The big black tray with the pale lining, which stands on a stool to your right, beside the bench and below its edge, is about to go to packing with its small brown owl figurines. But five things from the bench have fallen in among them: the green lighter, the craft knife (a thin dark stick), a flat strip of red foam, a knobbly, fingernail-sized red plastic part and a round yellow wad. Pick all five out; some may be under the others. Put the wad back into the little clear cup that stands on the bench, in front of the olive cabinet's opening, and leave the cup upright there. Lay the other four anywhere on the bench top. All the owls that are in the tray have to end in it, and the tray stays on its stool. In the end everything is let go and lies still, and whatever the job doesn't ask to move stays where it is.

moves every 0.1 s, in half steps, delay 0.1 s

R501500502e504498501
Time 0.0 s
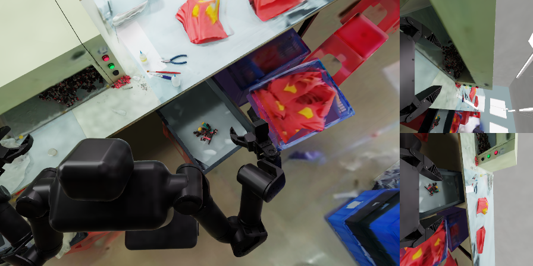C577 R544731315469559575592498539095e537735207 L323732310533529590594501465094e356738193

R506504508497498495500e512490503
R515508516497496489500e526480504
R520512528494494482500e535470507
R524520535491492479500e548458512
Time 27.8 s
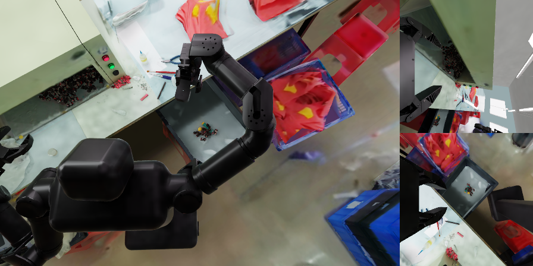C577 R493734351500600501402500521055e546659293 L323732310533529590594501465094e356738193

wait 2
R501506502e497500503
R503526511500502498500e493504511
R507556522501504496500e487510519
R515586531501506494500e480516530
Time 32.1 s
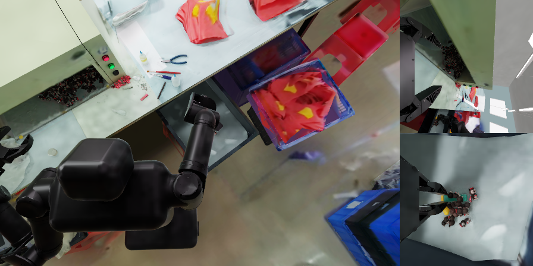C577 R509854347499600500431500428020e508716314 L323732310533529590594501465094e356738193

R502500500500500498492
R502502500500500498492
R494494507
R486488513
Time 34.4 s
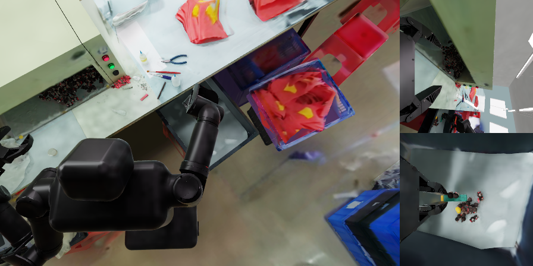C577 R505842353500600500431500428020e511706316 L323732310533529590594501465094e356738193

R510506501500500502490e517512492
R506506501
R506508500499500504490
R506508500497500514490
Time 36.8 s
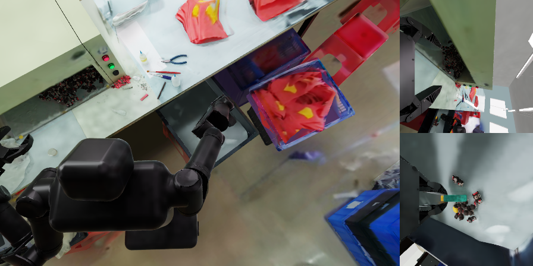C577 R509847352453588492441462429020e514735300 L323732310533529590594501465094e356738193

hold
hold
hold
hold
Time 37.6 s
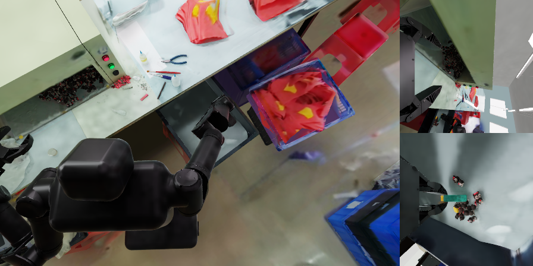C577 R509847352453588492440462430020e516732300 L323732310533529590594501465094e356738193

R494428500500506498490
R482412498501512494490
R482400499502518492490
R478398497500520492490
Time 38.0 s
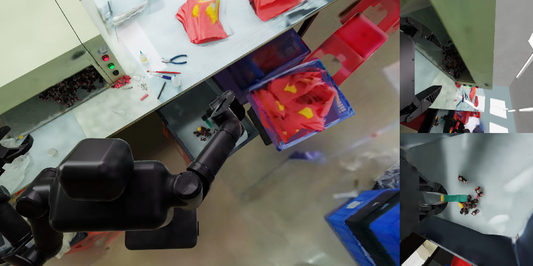C577 R510834352457590497432466435020e533710305 L323732310533529590594501465094e356738193

R476398496500520492490
R470400495502520492490
R467402494502520490490
R457406489501520490490
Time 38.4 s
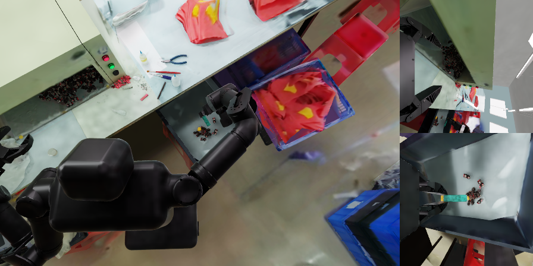C577 R506815350465594503420472447020e543692302 L323732310533529590594501465094e356738193

R452408488499520489490
R447414489499520489490
R442416492501520490490
R438422499498520491490
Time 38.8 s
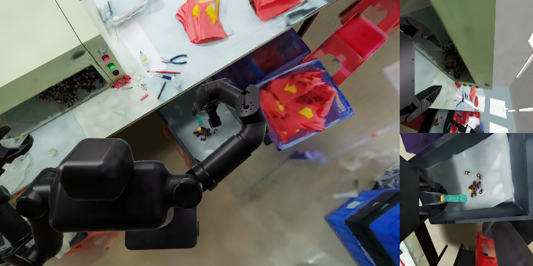C577 R497798347474596507410479462020e546682300 L323732310533529590594501465094e356738193

R435424506498520491490e475456516
R433430522499520489490e460456529
R433436529497520487490
R434442539497520489490
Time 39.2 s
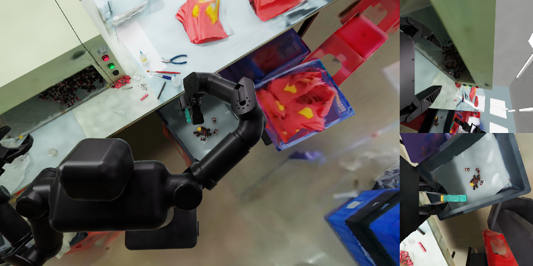C577 R484784349482598507404484477020e541674303 L323732310533529590594501465094e356738193

R432444547497520489490
R436446550497522489490
R433446551497522489490
R433446551497522489490
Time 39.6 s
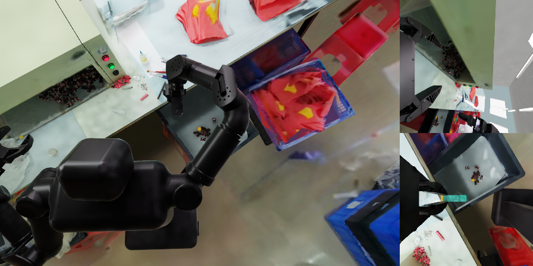C577 R470773356491600505401491493020e528669310 L323732310533529590594501465094e356738193

R432448551496522491490
R438452548496520491490
R443454546496520491490
R459482533497512495490
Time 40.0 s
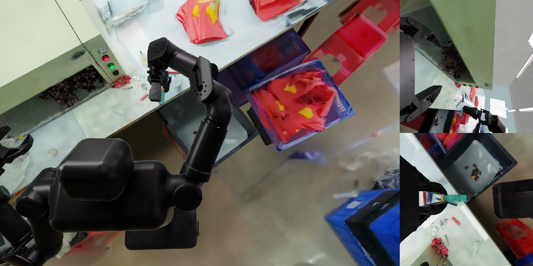C577 R457763365499600501400499509020e513667316 L323732310533529590594501465094e356738193

R474506522
R484520513
R481518512
R478516513
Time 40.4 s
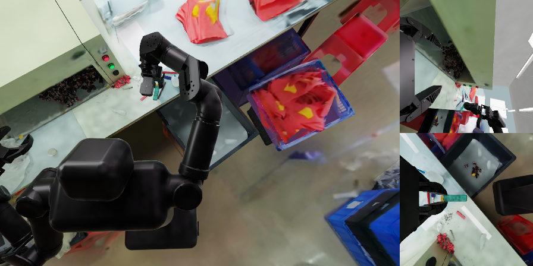C577 R452764370500600501401500513020e505670318 L323732310533529590594501465094e356738193

R479518511e483534508
R481520510e488536507
R482524508
R485524509
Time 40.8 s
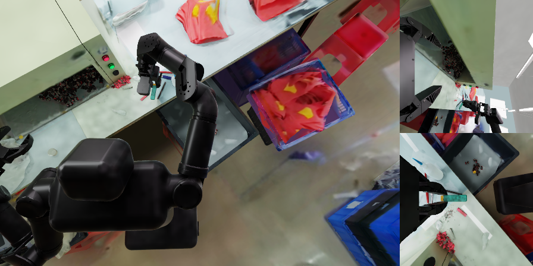C577 R448768372500600501401500513020e501676320 L323732310533529590594501465094e356738193

R488526505
R493528504
R496530501e497532503
R498530500e501534502
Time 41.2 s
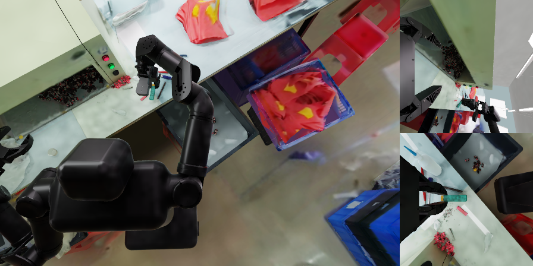C577 R446773373500600501401500512020e499680321 L323732310533529590594501465094e356738193

R496528499
R501522502
R500518500
R498510500500498500514
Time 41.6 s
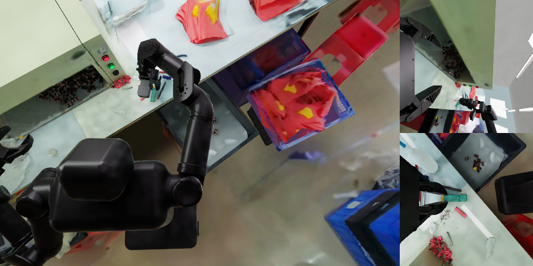C577 R446778373500600500401500513020e498685321 L323732310533529590594501465094e356738193

R500504500500500500510
R500502500500500500507
hold
hold
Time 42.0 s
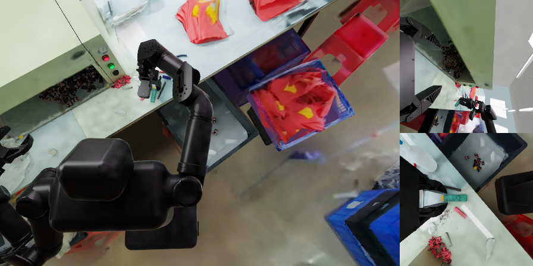C577 R446778373500600500401499512029e498685321 L323732310533529590594501465094e356738193

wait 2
R507468498
R512434493
R544418482502508500506e582450486
R570424466502512500506e612446473
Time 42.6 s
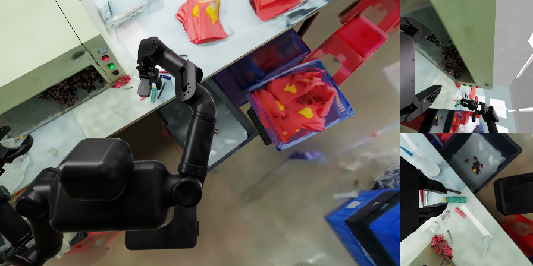C577 R448771372500600500401500513029e503681320 L323732310533529590594501465094e356738193

R584432453500512500510
R581432450500512500508
R584434451500512500511
R588436452502512500508
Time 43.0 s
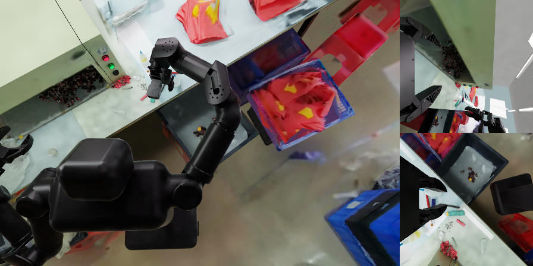C577 R468756362500600500403500524040e527670311 L323732310533529590594501465094e356738193

R586436452502514500511
R587436450500514500508
R579440456500512500510
R572446460500512500506
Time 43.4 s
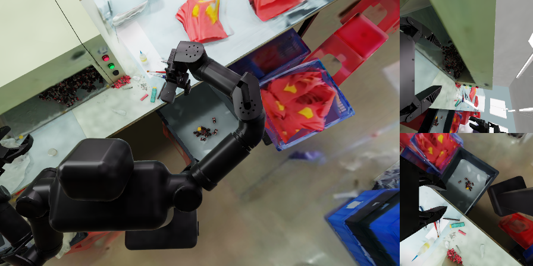C577 R483745353500600500405500532050e542666299 L323732310533529590594501465094e356738193

R541468477502506500500
R512488493
hold
hold
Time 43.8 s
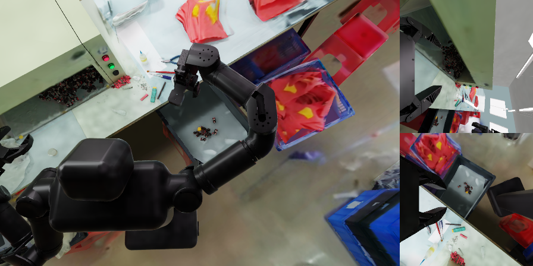C577 R490740349500600501406500535054e549665292 L323732310533529590594501465094e356738193

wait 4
R502514507500502500500e499504504
R507552520500506502500e497520514
R518608534499512504500e492542525
R532664535497514503500e490562531
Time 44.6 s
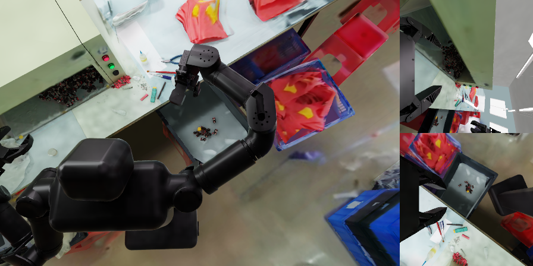C577 R491747353498600503408498538054e549668293 L323732310533529590594501465094e356738193

R551708525498514501500e487580534
R567740504496512499500e486596530
R583756473497506495500e486606521
R589756442497500495500e485610511
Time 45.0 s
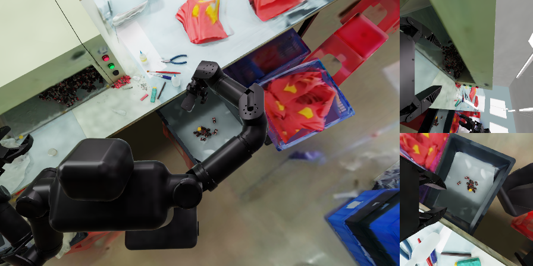C577 R501788358497600504411495545054e547684299 L323732310533529590594501465094e356738193

R590740411493494494500e486608499
R585710393493490494500e486600490
R571670390493488496500e489584485
R554624402493488496500e492564483
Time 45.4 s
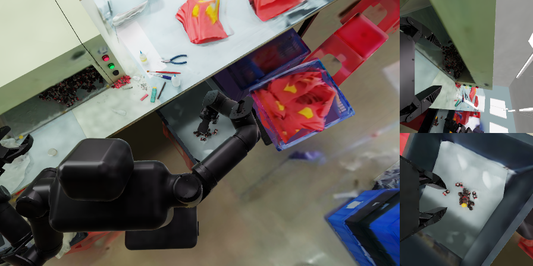C577 R518833343499600503408498540054e544703299 L323732310533529590594501465094e356738193

R532572438494492499500e495540488
R511530474e497516495
R501506496
R494500500
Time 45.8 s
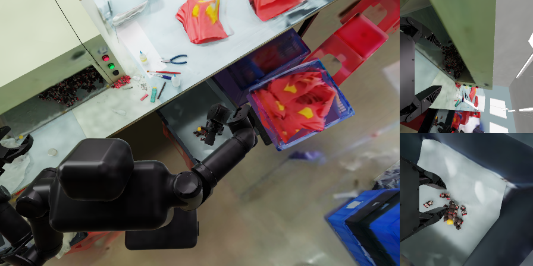C577 R524846332500600500407500536054e544711297 L323732310533529590594501465094e356738193

R496500499
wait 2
R498504500500498500485
R498506500500498500485
R499506498500500500488
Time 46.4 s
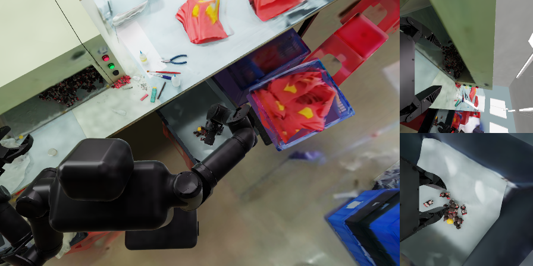C577 R524846332500600500407500536048e543711297 L323732310533529590594501465094e356738193

R499506496500500500480
R499506496500498500483
R499508498500498500488
R498506500500500500495
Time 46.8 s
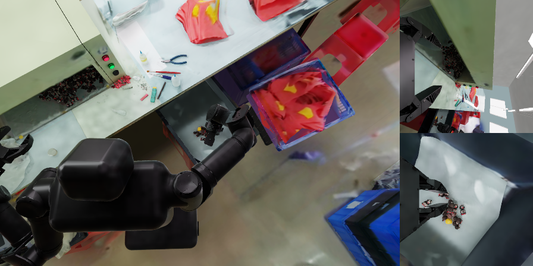C577 R523847332500600500406500535028e543712297 L323732310533529590594501465094e356738193

R500506498500500500487
R502506499500500500488
R500508500500500500491
R500506500
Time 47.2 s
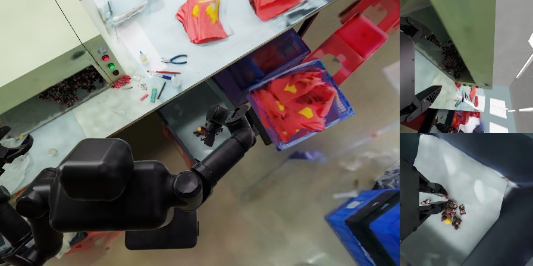C577 R523848332500600500406500535016e542712297 L323732310533529590594501465094e356738193

R500506498
R502506499
R500508498
R500508498
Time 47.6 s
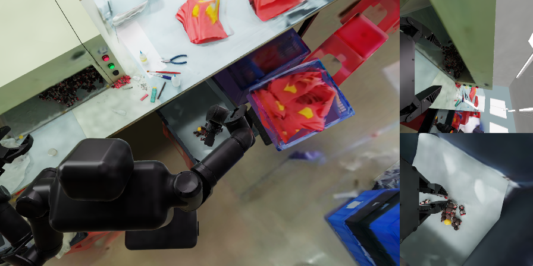C577 R523849332500600500406500534015e542713297 L323732310533529590594501465094e356738193

R500508498
R500506498
R500506498
R500508498
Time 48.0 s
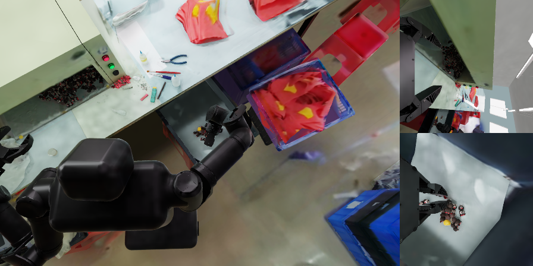C577 R523850332500600500406500534015e541714297 L323732310533529590594501465094e356738193

R500508500
R500508498
R500506498
R500508498
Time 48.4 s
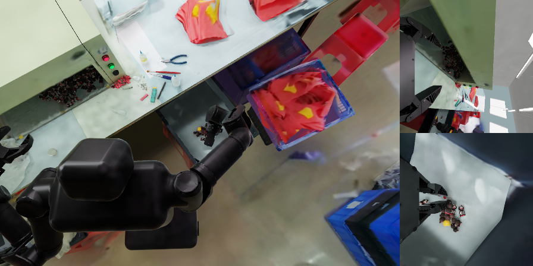C577 R524851332500600500406500535015e540715298 L323732310533529590594501465094e356738193

R499508498
R500500500
R500500500
hold
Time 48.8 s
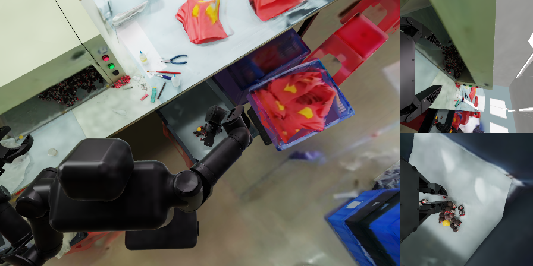C577 R523852332499600500406499534015e539716298 L323732310533529590594501465094e356738193

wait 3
R502500500500500500505
R506500501500500500505
R506500501
R504500501500498498507
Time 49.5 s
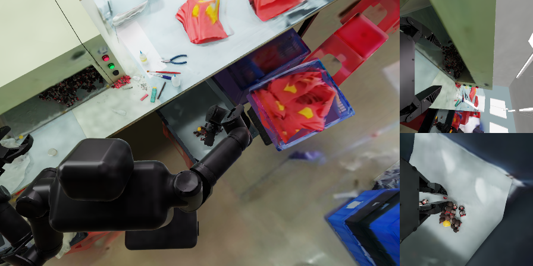C577 R524852332500600500406500535018e539716298 L323732310533529590594501465094e356738193

R500500500500498500506
R500500498500500500505
hold
R500500500500500500492
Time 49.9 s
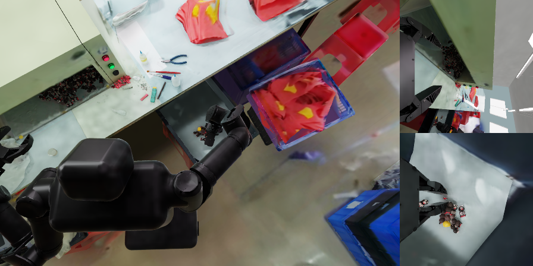C577 R524852332500600500406500534024e539716298 L323732310533529590594501465094e356738193

R502500500500500500492
R502502500500500500493
R502506500
R500506500
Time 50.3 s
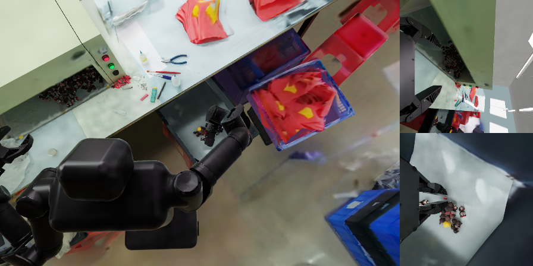C577 R524852333500600500406500534017e539716298 L323732310533529590594501465094e356738193

R497506497
R497506497
R499506498
R499508498
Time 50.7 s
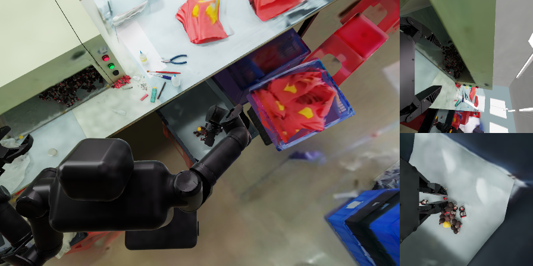C577 R524853333500600501406500534016e538716298 L323732310533529590594501465094e356738193

R499508498
R497506497
R499504498
R499502498
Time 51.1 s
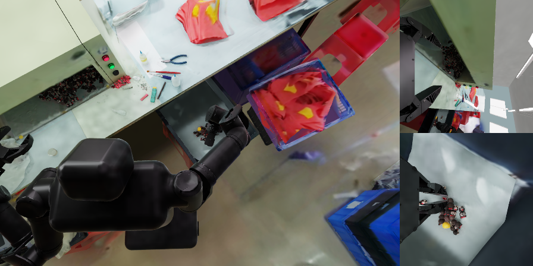C577 R524854333500600501406500534016e538717298 L323732310533529590594501465094e356738193

R499502498
R499502498
R499502498
hold
R498500500500500500484
R498500500500500500485
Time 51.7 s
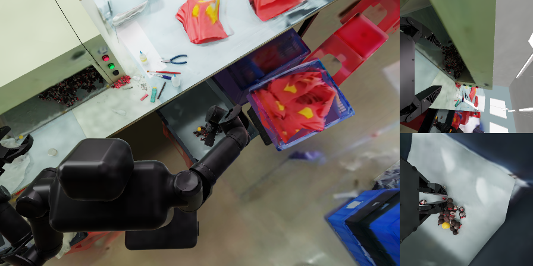C577 R524854333500600500406500534011e538717298 L323732310533529590594501465094e356738193

R500500500500500500490
R500500500500500500493
R500500500500500500493
R500500500500500500493
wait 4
R500492500
R500482500
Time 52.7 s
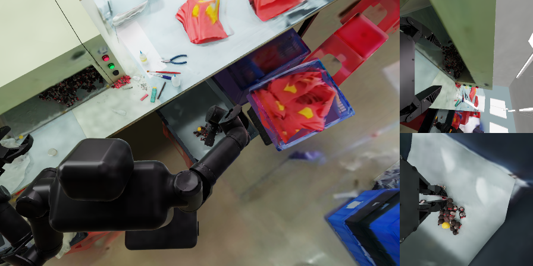C577 R524854332500600500406500534008e538717298 L323732310533529590594501465094e356738193

R502460500
R503444503
R501436504
R499432506
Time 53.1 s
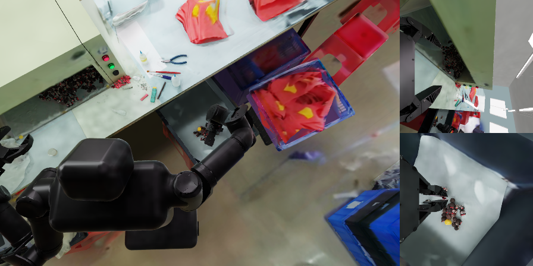C577 R524844332500600500406500534008e543711297 L323732310533529590594501465094e356738193

R500458506
R499484504
hold
hold
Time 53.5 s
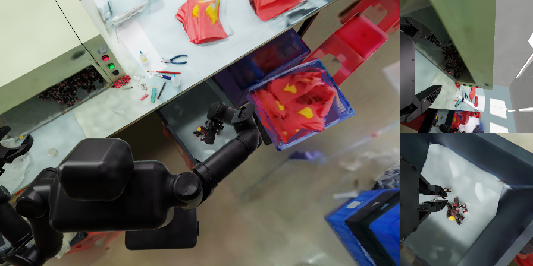C577 R523839332500600500406500534008e547706295 L323732310533529590594501465094e356738193

R504498501
R504498501
hold
hold
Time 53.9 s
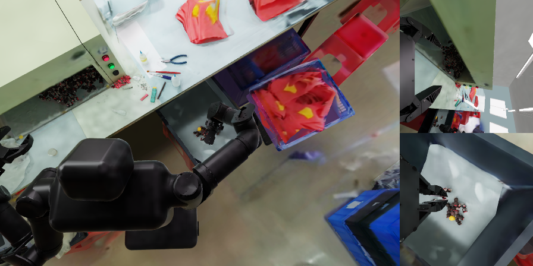C577 R524839332500600500406500534008e547705295 L323732310533529590594501465094e356738193

hold
R492460500
R482422499
R461396507501502502494
R447390507501504502494
R430396507
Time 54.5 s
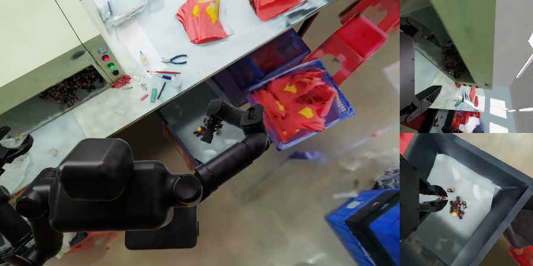C577 R520824332501600499406502535008e553698291 L323732310533529590594501465094e356738193

R418404506503502503494
R404416505
R398424503501502502494
R425452504
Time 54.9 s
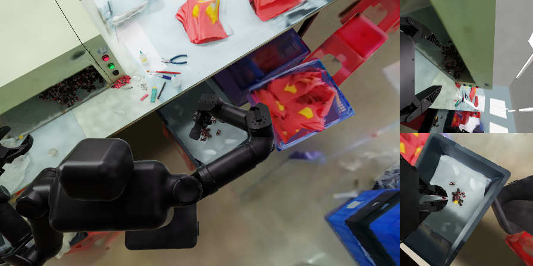C577 R502804332501600500408501538008e555692289 L323732310533529590594501465094e356738193

R454474503
R473486501
R468484502500502500494
R468482502
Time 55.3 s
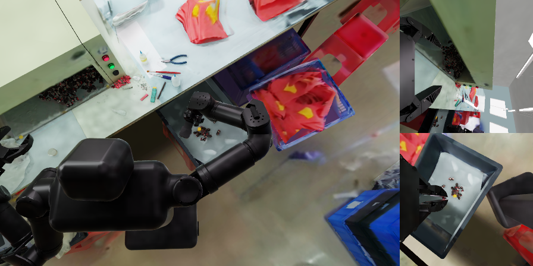C577 R495800332501600500408501538008e553691292 L323732310533529590594501465094e356738193

R471484501
R471484501
R470484503
R479488503
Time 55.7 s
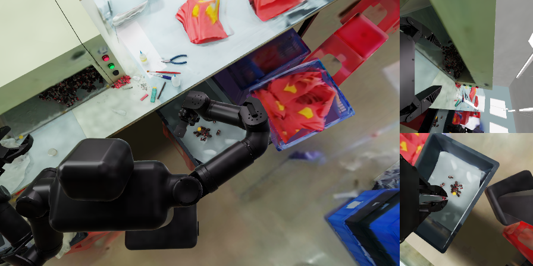C577 R490797332501600500408501539008e551690294 L323732310533529590594501465094e356738193

R449470508502502500494
R414450513
R389434524501500502494
R395434531
